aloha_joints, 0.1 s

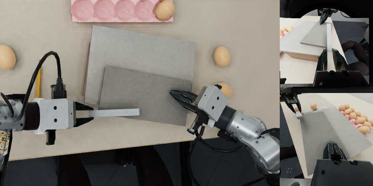R joints -38 -56 28 -17 52 40 21, 308 -69 91, 42 69 -59, 85 -52 0, 0. L joints -48 71 -57 20 -61 -13 -74, 268 116 91, 0 -94 -35, -100 -2 7, 14. Camera 305 200 699, 1 -30 -95, 0 -95 30
[-0.836, 1.245, -0.996, 0.357, -1.069, -0.224, -1.293, 0.17, -0.656, -0.970, 0.480, -0.304, 0.902, 0.705, 0.368, 0.00]

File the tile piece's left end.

[-0.838, 1.243, -1.000, 0.351, -1.066, -0.221, -1.290, 0.00, -0.654, -0.970, 0.496, -0.287, 0.895, 0.721, 0.364, 0.00]
